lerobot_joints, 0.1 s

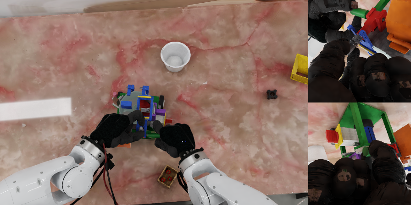R joints -91 -44 41 -118 -42 30 -9, 374 -51 135, 23 77 -59, -97 18 -14, 10, tips 19 -132 194, 12 -157 192, 8 -122 129, 21 -120 123, 32 -118 111. L joints 43 -37 3 -113 -5 10 31, 379 -18 197, -8 -96 -28, 99 -6 -9, 11, tips -1 130 185, -5 158 187, -1 122 126, 9 123 120, 18 125 100. Camera 79 -20 1214, 34 -3 -94, -9 -100 0
{"right_j1.pos": -91.1, "right_j2.pos": -44.2, "right_j3.pos": 40.5, "right_j4.pos": -117.8, "right_j5.pos": -42.2, "right_j6.pos": 30.1, "right_j7.pos": -9.2, "right_grip.pos": 10, "right_thumb_x.pos": 19.2, "right_thumb_y.pos": -131.9, "right_thumb_z.pos": 193.9, "right_index_x.pos": 12.2, "right_index_y.pos": -156.8, "right_index_z.pos": 191.9, "right_middle_x.pos": 8.2, "right_middle_y.pos": -121.7, "right_middle_z.pos": 129.4, "right_ring_x.pos": 21.2, "right_ring_y.pos": -120.3, "right_ring_z.pos": 123.2, "right_little_x.pos": 31.6, "right_little_y.pos": -117.9, "right_little_z.pos": 111.2, "left_j1.pos": 43.1, "left_j2.pos": -37.4, "left_j3.pos": 2.6, "left_j4.pos": -112.8, "left_j5.pos": -4.8, "left_j6.pos": 10.4, "left_j7.pos": 30.7, "left_grip.pos": 12, "left_thumb_x.pos": -1.0, "left_thumb_y.pos": 129.8, "left_thumb_z.pos": 184.7, "left_index_x.pos": -4.7, "left_index_y.pos": 157.5, "left_index_z.pos": 186.7, "left_middle_x.pos": -0.8, "left_middle_y.pos": 121.8, "left_middle_z.pos": 125.6, "left_ring_x.pos": 8.8, "left_ring_y.pos": 122.8, "left_ring_z.pos": 119.8, "left_little_x.pos": 17.8, "left_little_y.pos": 124.6, "left_little_z.pos": 100.4}

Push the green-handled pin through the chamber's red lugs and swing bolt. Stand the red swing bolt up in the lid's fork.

{"right_j1.pos": -90.5, "right_j2.pos": -45.0, "right_j3.pos": 40.0, "right_j4.pos": -117.5, "right_j5.pos": -42.7, "right_j6.pos": 30.5, "right_j7.pos": -8.6, "right_grip.pos": 3, "right_thumb_x.pos": 19.0, "right_thumb_y.pos": -132.3, "right_thumb_z.pos": 193.8, "right_index_x.pos": 12.0, "right_index_y.pos": -157.5, "right_index_z.pos": 192.3, "right_middle_x.pos": 8.2, "right_middle_y.pos": -121.7, "right_middle_z.pos": 129.4, "right_ring_x.pos": 21.2, "right_ring_y.pos": -120.3, "right_ring_z.pos": 123.2, "right_little_x.pos": 31.5, "right_little_y.pos": -117.9, "right_little_z.pos": 111.2, "left_j1.pos": 43.1, "left_j2.pos": -37.4, "left_j3.pos": 2.6, "left_j4.pos": -112.8, "left_j5.pos": -4.8, "left_j6.pos": 10.4, "left_j7.pos": 30.7, "left_grip.pos": 15, "left_thumb_x.pos": -0.6, "left_thumb_y.pos": 130.1, "left_thumb_z.pos": 184.5, "left_index_x.pos": -4.6, "left_index_y.pos": 157.4, "left_index_z.pos": 186.6, "left_middle_x.pos": -0.8, "left_middle_y.pos": 121.8, "left_middle_z.pos": 125.5, "left_ring_x.pos": 8.8, "left_ring_y.pos": 122.9, "left_ring_z.pos": 119.7, "left_little_x.pos": 17.8, "left_little_y.pos": 124.6, "left_little_z.pos": 100.4}
